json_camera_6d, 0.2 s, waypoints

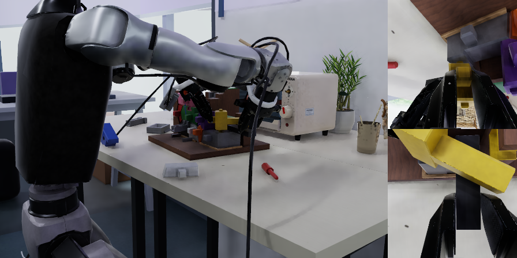R 119 -1 908, -28 70 66, 88 -9 47, 22. L 37 -26 933, 50 85 15, 0 -18 98, 14. Camera 236, 0 -98 -19
{"right": {"position": [0.119, -0.001, 0.908], "rotation": [-0.385, -0.711, 0.589, 0.880, -0.091, 0.466], "gripper": 0.022}, "left": {"position": [0.037, -0.026, 0.933], "rotation": [-0.868, 0.489, 0.088, 0.000, -0.177, 0.984], "gripper": 0.014}}

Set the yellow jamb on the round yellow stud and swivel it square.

{"right": {"position": [0.119, -0.001, 0.909], "rotation": [-0.383, -0.713, 0.588, 0.880, -0.089, 0.466], "gripper": 0.009}, "left": {"position": [0.036, -0.019, 0.936], "rotation": [-0.873, 0.479, 0.091, -0.002, -0.189, 0.982], "gripper": 0.001}}
